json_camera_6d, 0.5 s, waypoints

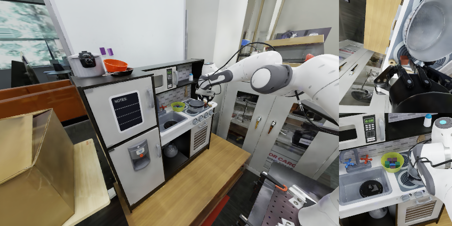R 312 -88 1064, 12 74 66, -86 -25 44, 36. Camera 479, -5 -88 -48
{"arm": {"position": [0.312, -0.088, 1.064], "rotation": [-0.487, 0.625, -0.610, -0.865, -0.249, 0.436], "gripper": 0.036}}

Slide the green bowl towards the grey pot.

{"arm": {"position": [0.301, -0.127, 1.032], "rotation": [-0.499, 0.619, -0.606, -0.858, -0.257, 0.445], "gripper": 0.036}}
